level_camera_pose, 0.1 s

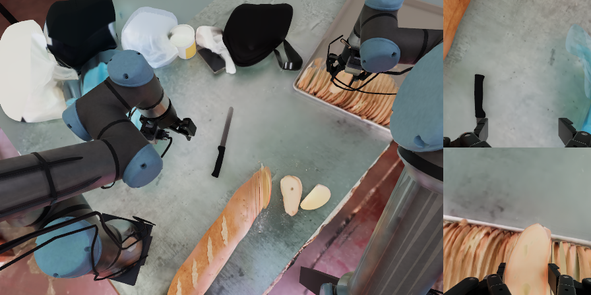R 327 755 531, 0 100 0, -92 0 40, 55. L -215 677 316, 1 100 -1, -98 1 22, 87. Camera 871, -10 92 37, 99 11 0
R582689383500600500408500540055 L446669329501600499402501522087

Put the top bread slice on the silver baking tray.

R590689411500600500404500529054 L441664329499600500402499522087
